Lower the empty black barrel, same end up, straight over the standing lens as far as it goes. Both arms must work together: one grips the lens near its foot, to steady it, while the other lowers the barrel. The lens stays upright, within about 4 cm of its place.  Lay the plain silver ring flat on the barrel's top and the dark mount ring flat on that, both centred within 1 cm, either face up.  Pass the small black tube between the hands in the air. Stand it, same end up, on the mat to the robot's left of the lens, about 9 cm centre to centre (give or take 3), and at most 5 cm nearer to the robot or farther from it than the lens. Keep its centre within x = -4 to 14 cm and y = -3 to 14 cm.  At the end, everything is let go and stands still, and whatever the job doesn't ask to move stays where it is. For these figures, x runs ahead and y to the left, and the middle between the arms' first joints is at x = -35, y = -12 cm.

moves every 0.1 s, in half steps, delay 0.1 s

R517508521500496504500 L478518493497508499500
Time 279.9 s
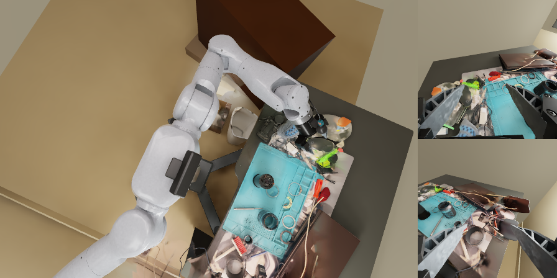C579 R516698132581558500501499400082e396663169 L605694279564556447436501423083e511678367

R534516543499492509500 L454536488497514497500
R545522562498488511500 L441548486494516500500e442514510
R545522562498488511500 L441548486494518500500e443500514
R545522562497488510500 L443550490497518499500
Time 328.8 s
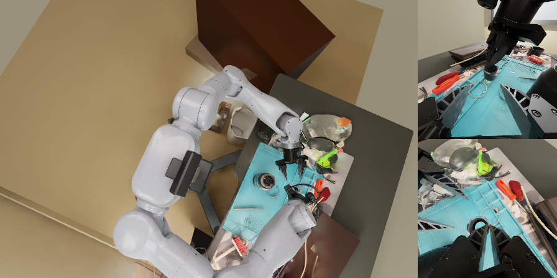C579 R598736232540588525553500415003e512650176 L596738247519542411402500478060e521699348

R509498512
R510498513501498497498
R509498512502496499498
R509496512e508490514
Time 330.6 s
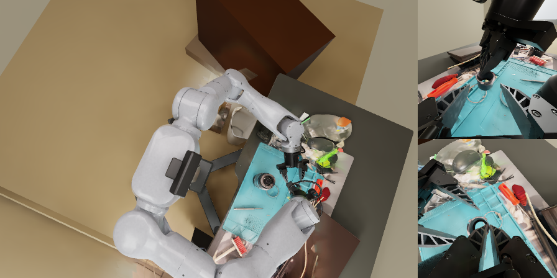C579 R601736235539588526555500416003e514649180 L597738242519542411402499479060e523701345

L505500485
L505498485
L505500485
L505500485
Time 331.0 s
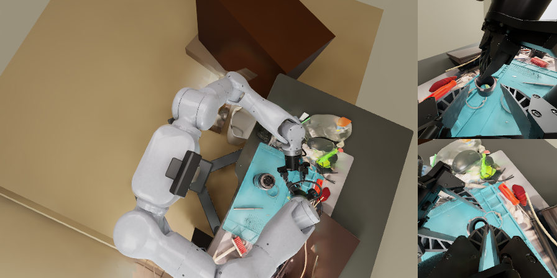C579 R601736235539588526555500416003e514649180 L598738239519542411402500479060e524702343

L503500486
L503500492
L503500497500500500465
L502500499500500500465
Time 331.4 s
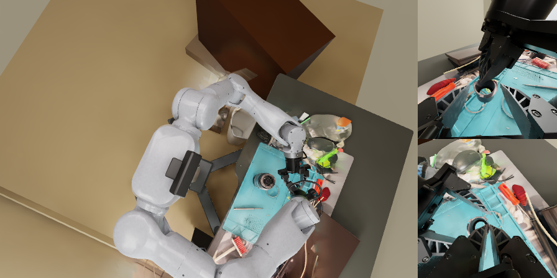C579 R601736235539588526555500416003e514649180 L598738237519542411402499479054e525703341

L500498500500500500478
L500500500500498500488
L500500500500498500489
L501500502500500500489
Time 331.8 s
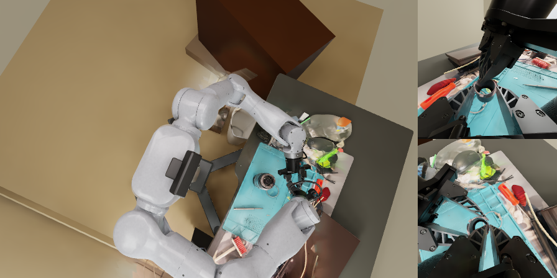C579 R601736235539588526555500416003e514649180 L598738237519542412402500479037e525703341

hold
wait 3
R501500502500500500514
R501500502500500500513
R500502500500500500510
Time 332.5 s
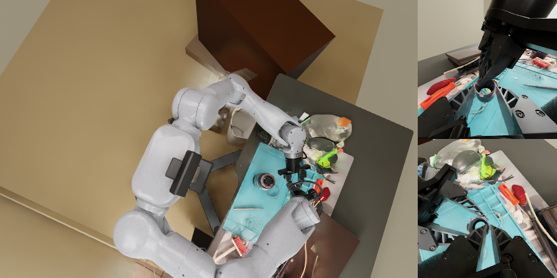C579 R601736235539588526555500416010e514649180 L598738237519542411402499479037e525703341

R500500500
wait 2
R500474500
R500446500
R496436478 L494500524
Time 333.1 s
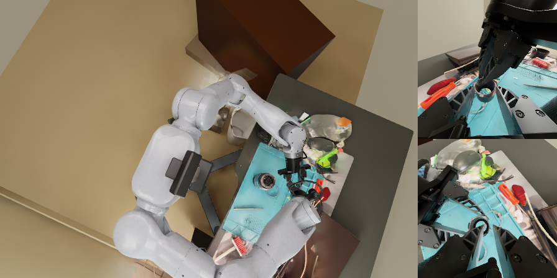C579 R600733235538589526555501416015e514648179 L598738237519542411402499479037e524703342

R491442454 L487502550500498500490
R492462456 L490504545
R489478449 L481512546500490500490
R480488437e470472467 L472514554499482498490
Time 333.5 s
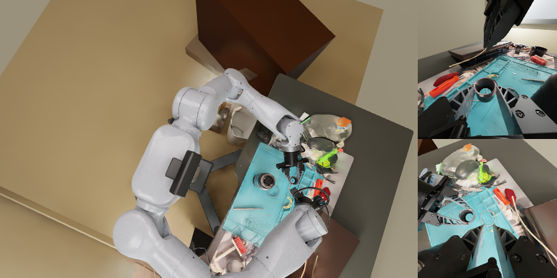C579 R599724229539588526555500417015e510642174 L597738245521542412403500476037e521701347

R483490434e471472469 L467522554502482499490
R485488433 L457526545501482502490
R481488430 L452528542501478502490
R483490434 L452530536501480502490
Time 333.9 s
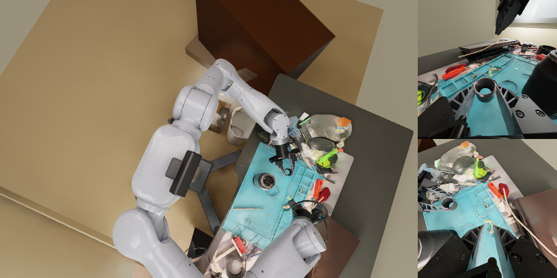C579 R595722217539588526555500417015e504638169 L592742255535542416408501462037e510698356

R484490442 L446528527501480502490
R486492452 L444528522501480502490
R487492456 L442528516499484503490
R491494471 L461518509498490501490
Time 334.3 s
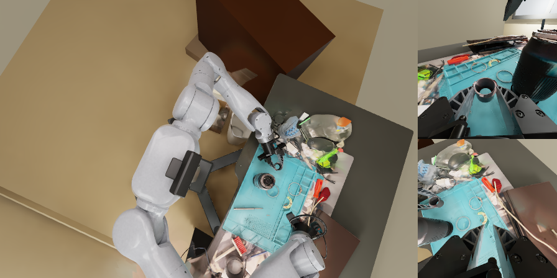C579 R593720207539588526555500417015e499636164 L582748261547543422414501449037e498695361

R495498487 L474520506498494501490
R499500496 L484520504498494501490
L486522503
L486522503501496502490
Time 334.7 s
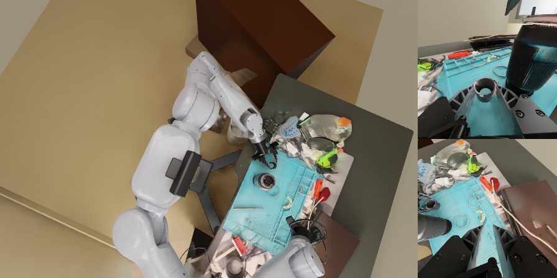C579 R592720204539588526555500416015e498635162 L578751262550542424417500445037e493696362

Re500490504 L492514501
Re500488506 L495512498
L497510499
L499510498
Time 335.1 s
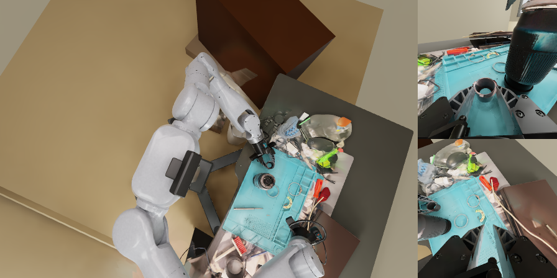C579 R592720204539588526555500416015e498634163 L576754263551543425417500444037e491696361

L499510498
L499510498
L499510498
L501506497
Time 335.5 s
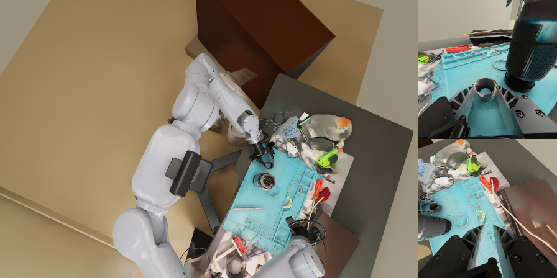C579 R592720204539588526555500416015e498634163 L576756263551543426418500443037e491697360

hold
hold
hold
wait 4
L500500500500500500520
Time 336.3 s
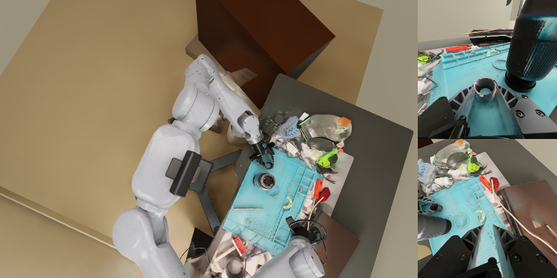C579 R592720204539588526555500416015e498634163 L577757263551543425418500443036e491698360

L500500500500500500520
L500500500500500500514
hold
hold
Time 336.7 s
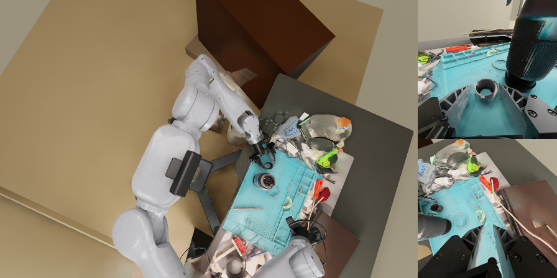C579 R592720204539588526555500416015e498634163 L577757263551543425418500443054e491697360

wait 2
L489486515
L479472530
L471454541
L468444545
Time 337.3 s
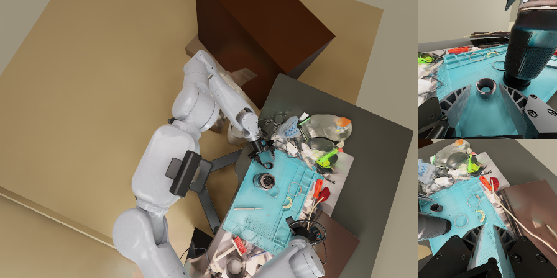C579 R592720204539588526555500416015e498634163 L574753266551542425418500443054e489693363

L470444539
L471450535
L482472520
L492492507
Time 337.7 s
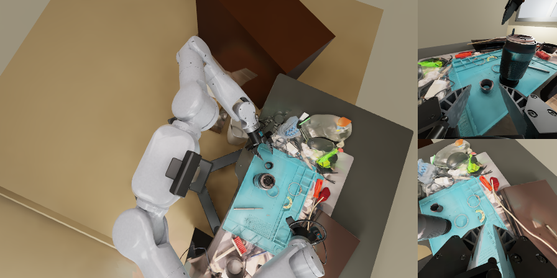C579 R592720204539588526555500416015e498634163 L569743274551542425418500443054e484682369

hold
hold
hold
hold
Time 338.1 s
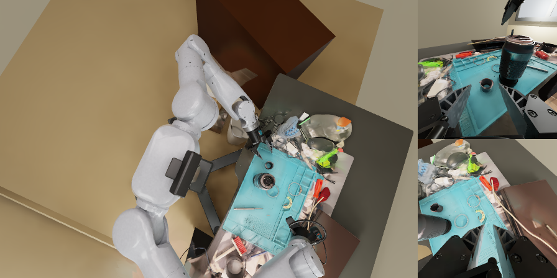C579 R592720204539588526555500416015e498634163 L569742274551543426418500443054e483681369

hold
hold
hold
hold
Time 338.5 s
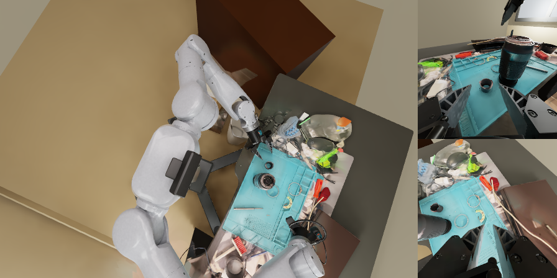C579 R592720204539588526555500416015e498634163 L569742274551543425418500443055e483681369

hold
hold
hold
hold
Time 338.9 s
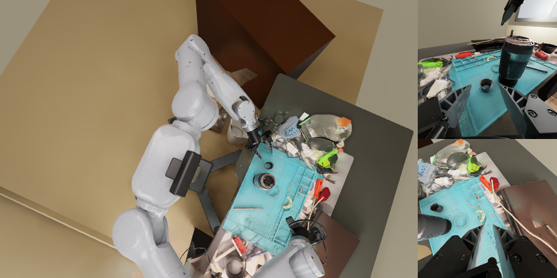C579 R592720204539588526555500416015e498634163 L569742274551543425418500443055e483681369

hold
hold
hold
hold
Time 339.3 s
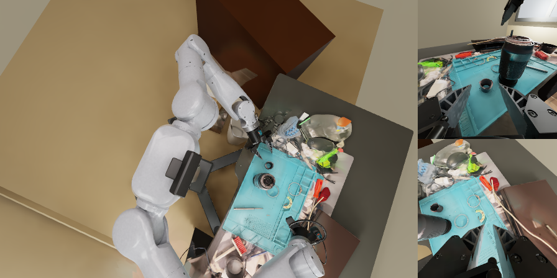C579 R592720204539588526555500416015e498634163 L569742274551543425418500443055e483681369

done
